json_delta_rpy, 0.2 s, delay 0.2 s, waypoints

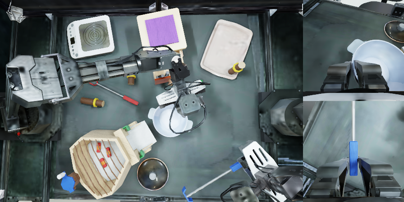R -138 -249 151, -9 16 -98, 85 52 1, 14. L 9 -90 83, -70 -26 -67, -36 93 1, 2. Camera -1 5 702, 9 3 -100, 0 -100 -3

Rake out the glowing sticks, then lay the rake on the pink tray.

{"right": {"position": {"x": 0.3, "y": 0.1, "z": 0.0}, "rotation": {"roll": -0.2, "pitch": 0.0, "yaw": 0.7}, "grip": 0.00}, "left": {"position": {"x": -1.9, "y": 3.4, "z": -3.3}, "rotation": {"roll": 1.3, "pitch": 0.3, "yaw": -0.1}, "grip": 0.00}}
